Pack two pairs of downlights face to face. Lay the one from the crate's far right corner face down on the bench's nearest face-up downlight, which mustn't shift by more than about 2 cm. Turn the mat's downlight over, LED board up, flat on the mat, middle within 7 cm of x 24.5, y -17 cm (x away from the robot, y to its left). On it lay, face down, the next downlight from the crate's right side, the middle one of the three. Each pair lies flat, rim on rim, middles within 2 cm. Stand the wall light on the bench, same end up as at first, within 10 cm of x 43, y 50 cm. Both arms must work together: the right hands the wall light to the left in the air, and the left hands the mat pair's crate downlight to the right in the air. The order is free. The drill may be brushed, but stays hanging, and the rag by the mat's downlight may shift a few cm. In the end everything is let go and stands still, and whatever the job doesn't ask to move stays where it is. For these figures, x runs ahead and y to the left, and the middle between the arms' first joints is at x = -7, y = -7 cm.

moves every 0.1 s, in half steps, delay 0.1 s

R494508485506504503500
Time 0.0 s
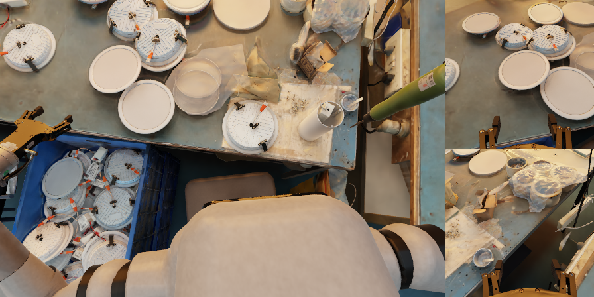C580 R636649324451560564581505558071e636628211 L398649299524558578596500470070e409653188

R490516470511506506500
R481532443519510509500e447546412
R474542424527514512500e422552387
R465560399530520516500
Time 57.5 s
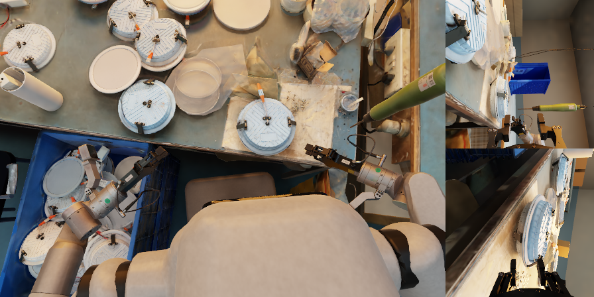C580 R563678280422540548465408520030e615627175 L462664278575500567500400500039e409628164

R519504478
R507506491
hold
hold
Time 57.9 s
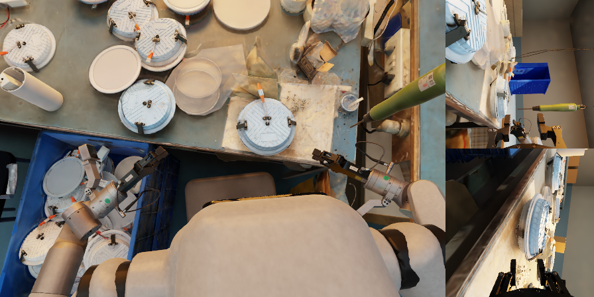C580 R567678277421537549468407520030e616622173 L462664278575500567500400500039e409628164

hold
hold
hold
hold
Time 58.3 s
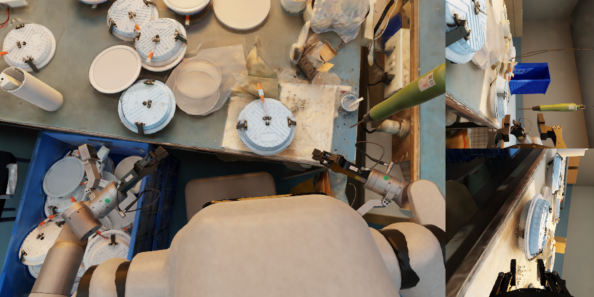C580 R567678277421537549468407519030e616622173 L462664278575500567500400500039e409628164

hold
hold
hold
hold
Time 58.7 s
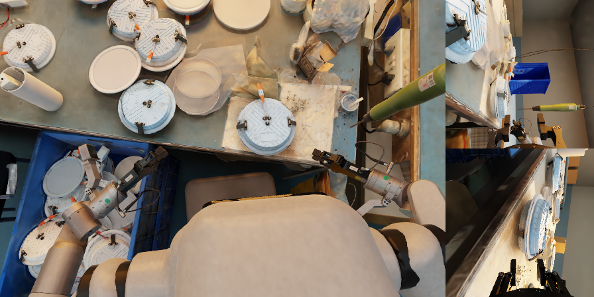C580 R567679277421537549468407519030e616622173 L462664278575500567500400500039e409628164

hold
hold
hold
hold
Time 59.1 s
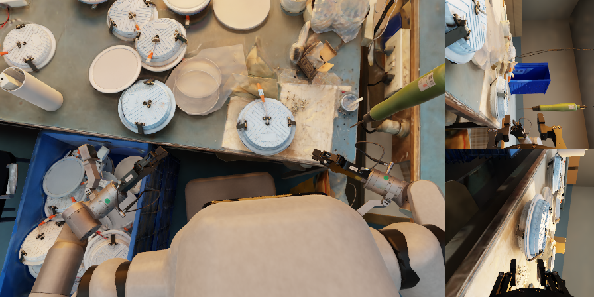C580 R567679277421537549468407520030e616622173 L462664278575500567500400500039e409628164

done
